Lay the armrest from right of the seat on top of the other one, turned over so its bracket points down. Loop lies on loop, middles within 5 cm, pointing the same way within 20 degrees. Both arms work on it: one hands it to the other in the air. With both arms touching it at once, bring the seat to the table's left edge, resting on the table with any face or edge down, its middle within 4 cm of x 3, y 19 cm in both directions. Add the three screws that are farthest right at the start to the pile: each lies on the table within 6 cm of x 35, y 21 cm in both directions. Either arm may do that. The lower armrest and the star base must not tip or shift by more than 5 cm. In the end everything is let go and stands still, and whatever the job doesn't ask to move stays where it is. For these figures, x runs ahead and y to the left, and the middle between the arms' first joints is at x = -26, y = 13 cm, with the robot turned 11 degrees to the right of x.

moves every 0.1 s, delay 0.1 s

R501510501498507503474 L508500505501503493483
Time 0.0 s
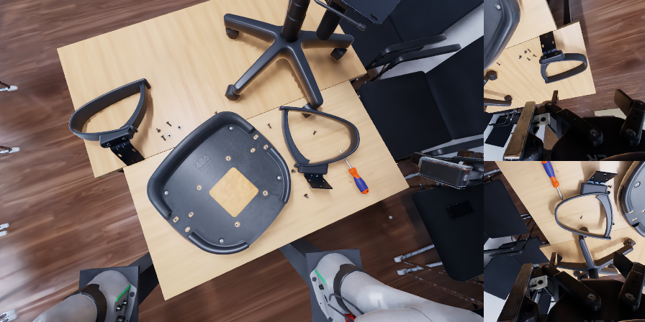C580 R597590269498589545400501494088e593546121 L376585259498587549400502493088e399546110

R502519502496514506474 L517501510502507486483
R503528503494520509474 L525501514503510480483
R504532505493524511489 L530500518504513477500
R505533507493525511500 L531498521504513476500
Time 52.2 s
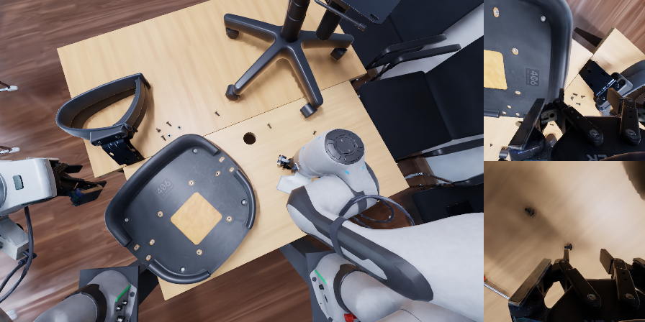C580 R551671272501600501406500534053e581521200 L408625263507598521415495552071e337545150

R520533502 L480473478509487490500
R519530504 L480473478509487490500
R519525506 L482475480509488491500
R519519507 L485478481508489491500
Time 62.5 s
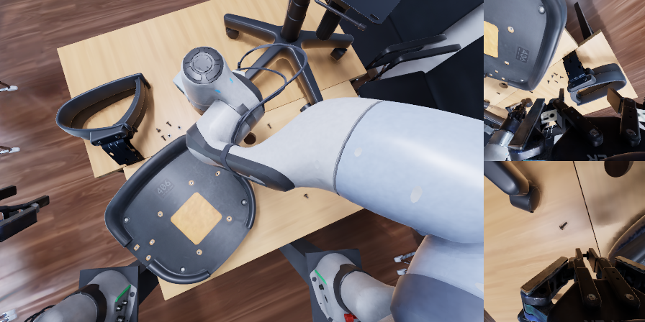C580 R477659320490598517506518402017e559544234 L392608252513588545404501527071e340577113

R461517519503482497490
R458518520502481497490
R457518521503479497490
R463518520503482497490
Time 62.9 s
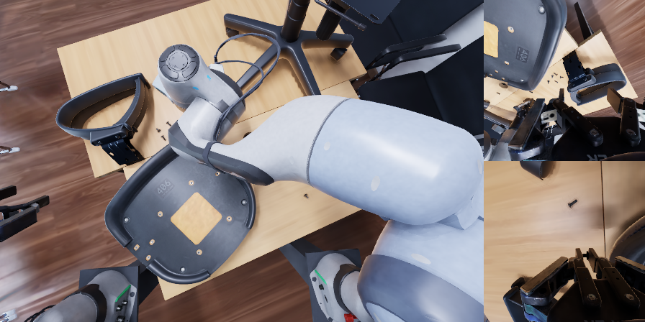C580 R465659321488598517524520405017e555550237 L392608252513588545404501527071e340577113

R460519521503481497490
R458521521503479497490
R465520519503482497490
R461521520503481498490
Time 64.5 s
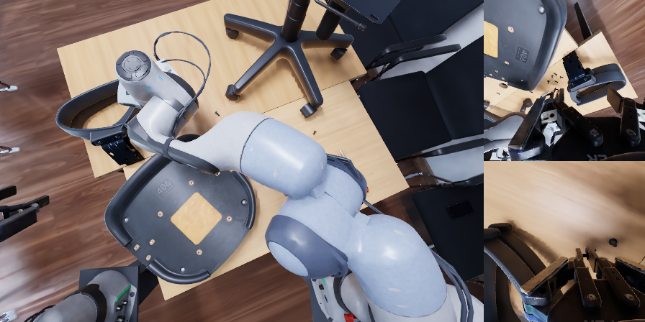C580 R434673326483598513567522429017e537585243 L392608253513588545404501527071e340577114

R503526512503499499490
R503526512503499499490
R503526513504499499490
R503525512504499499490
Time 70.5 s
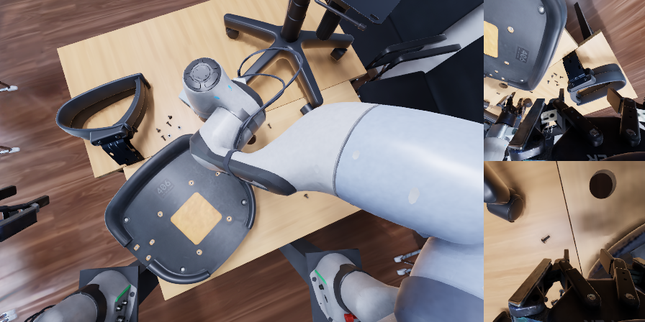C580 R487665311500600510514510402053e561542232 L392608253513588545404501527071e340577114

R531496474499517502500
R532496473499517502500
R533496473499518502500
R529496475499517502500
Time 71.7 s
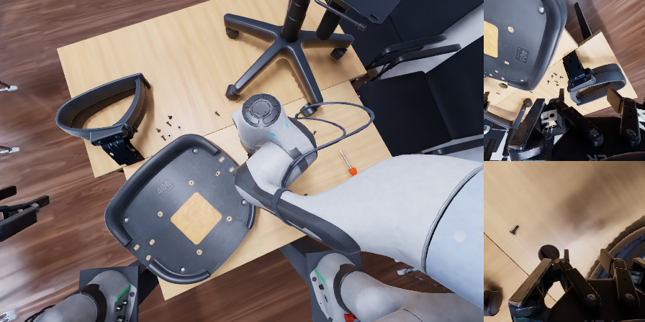C580 R519667286507600500469502405053e571527215 L392608253513588545404501527071e340577114

R528495479501516502500
R530495478501517502500
R531495477501518502500
R528495480501517502500
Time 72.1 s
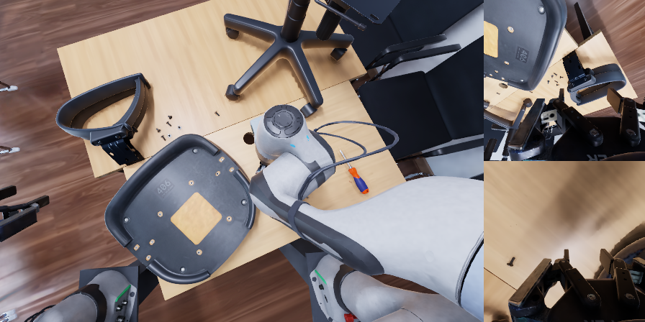C580 R529667278507600496455500411053e575524208 L392608253513588545404501527071e340577114

R529494480501517501500
R530494479501517501500
R527494481502516501500
R530494480502517501500
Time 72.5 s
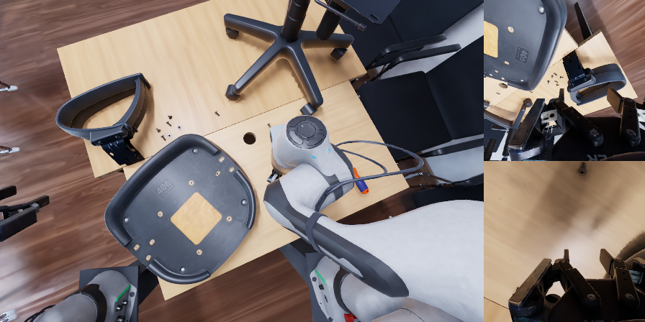C580 R540668270508599492442498419053e578521202 L392608253513588545404501527071e340577114

R531494479502518501500
R529494482502517501500
R530494482502517501500
R531495481501517501500
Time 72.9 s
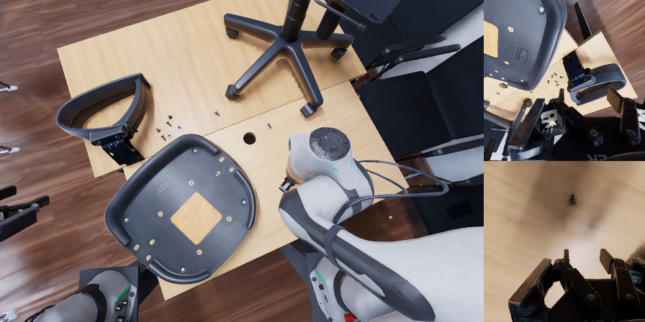C580 R550668262508599489430497429053e581520195 L392608253513588545404501527071e340577114

R529495483502516501500
R530497482501516500500
R531499481502517500500
R527500485502515500500
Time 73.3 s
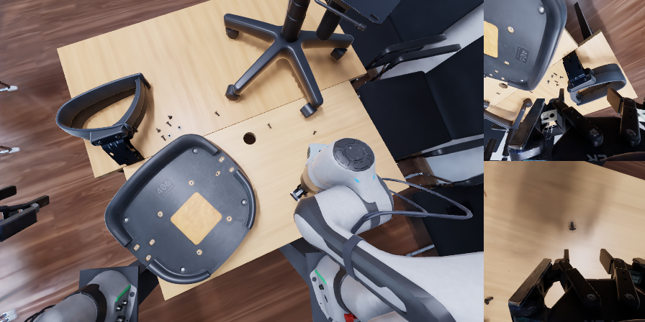C580 R560669254507599485420497440053e583518189 L392608253513588545404501527071e340577114

R518510490503511501500
R509517497503508501500
R502521502503505501500
R499521505503504501500
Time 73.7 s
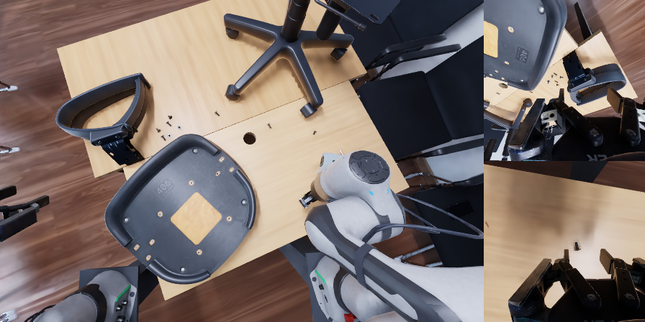C580 R567672248506599484415497448053e585518186 L392608253513588545404501527071e340577114

R497521508502503501500
R497520509502503501500
R497517510502502501500
R497514511
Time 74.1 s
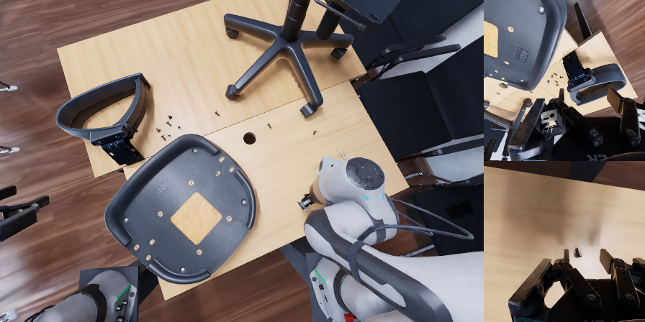C580 R568678247505599484414497449053e584519192 L392608253513588545404501527071e340577114

R497512511
R497511511
R497510511
R498510511
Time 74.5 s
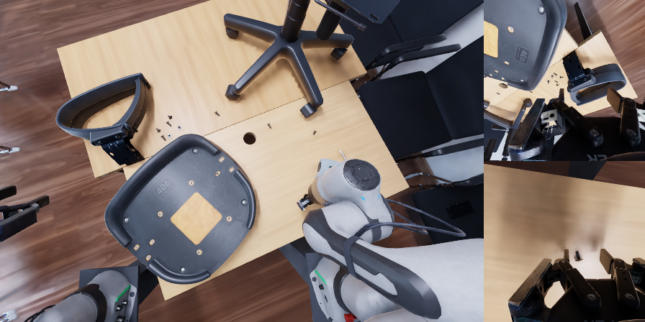C580 R568681246505599484414496450053e583519196 L392608253513588545404501527071e340577114

R498510511
R498508511
R498506512
R498504512
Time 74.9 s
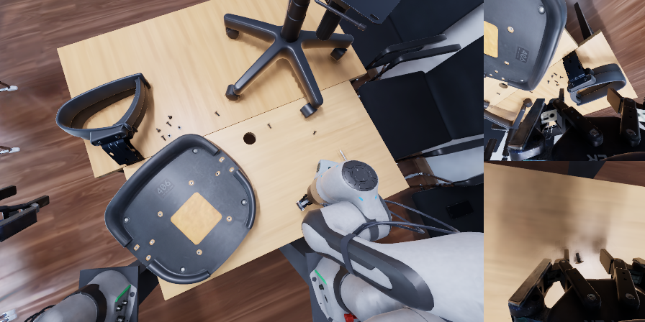C580 R567683246505599484414496450053e582520199 L392608253513588545404501527071e340577114

R498503513
R498502513
R498502513
R498502511
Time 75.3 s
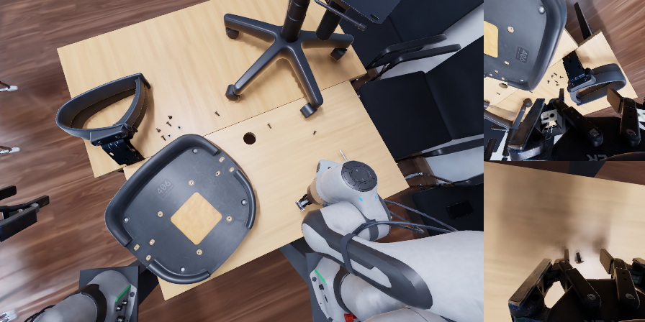C580 R568683246505599485413496450053e582520199 L392608253513588545404501527071e340577114

R498502508
R497502506
R498501503
hold
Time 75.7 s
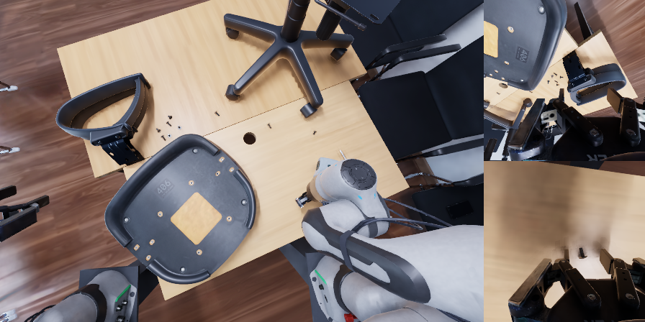C580 R567684249505599486413497450053e582521201 L392608253513588545404501527071e340577114

hold
hold
hold
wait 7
R501499499500500500460
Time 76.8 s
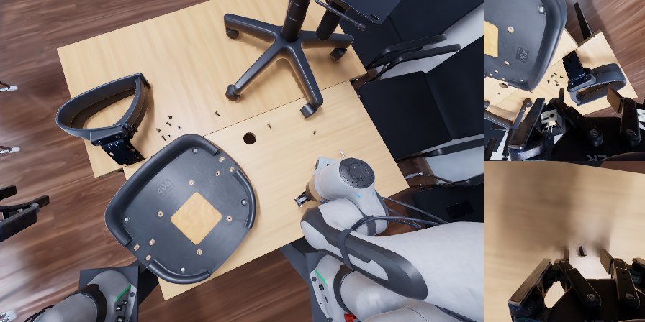C580 R567684249505599486413497450053e582521202 L392608253513588545404501527071e340577114

R501499499500500500460
R500499499500500500460
R500499499500500500463
R500499499500500500479
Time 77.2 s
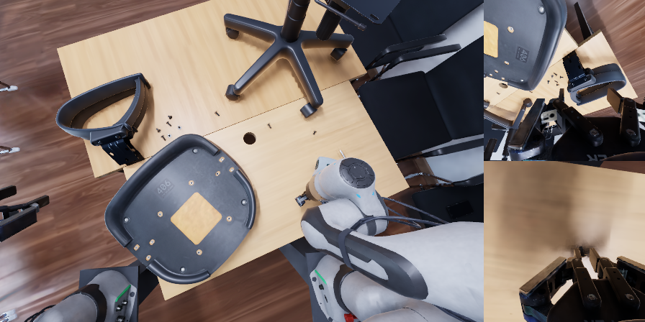C580 R567684249505599486413497450017e582521202 L392608253513588545404501527071e340577114

R500499499500500500487
R500499499500500500487
R500499499500500500487
hold
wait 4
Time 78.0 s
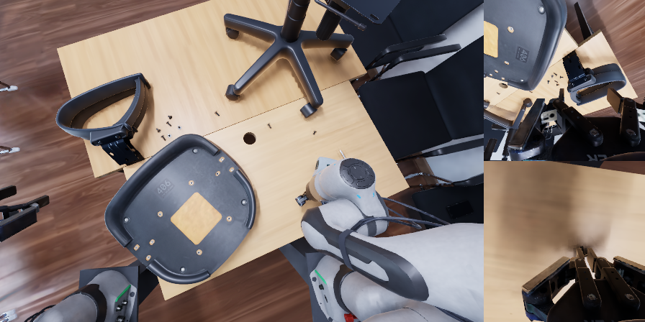C580 R567684249505599486413497450013e582521201 L392608253513588545404501527071e340577114

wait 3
R499492501
R499484502
R487472511
R475461519
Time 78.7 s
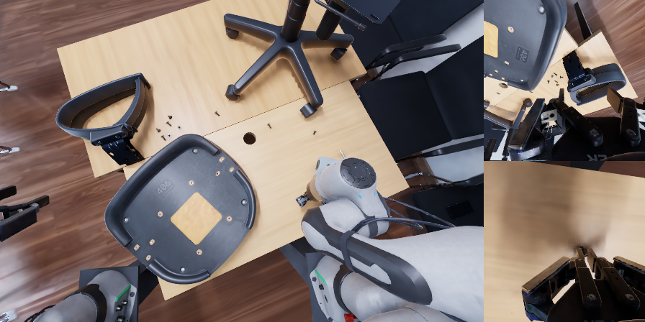C580 R567682249505599485413497450013e582520199 L392608253513588545404501527071e340577114

R465460526501499501490
R458464529502498502490
R461474525501498502490
R459485525501496503490
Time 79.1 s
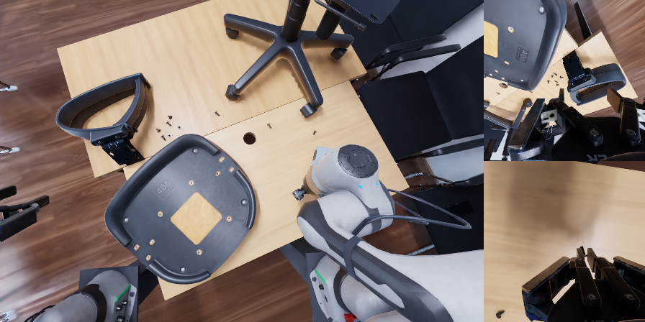C580 R560671255506599488414499449013e583519190 L392608253513588545404501527071e340577114

R457492527501494503490
R459497526501494503490
R456502528501493503490
R454505530500492503490
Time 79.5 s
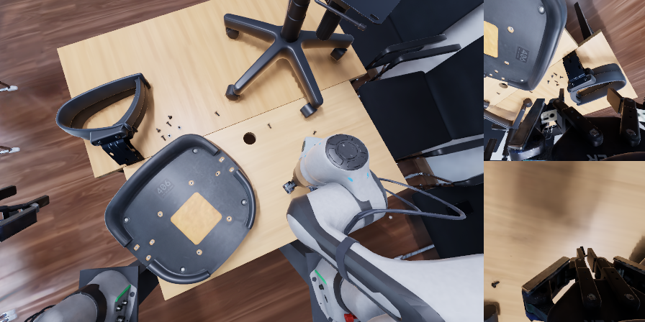C580 R551665262505600492418500443013e582519190 L392608253513588545404501527071e340577114

R457508529500492503490
R456509532501491503490
R455510534501489502490
R459510533502490502490
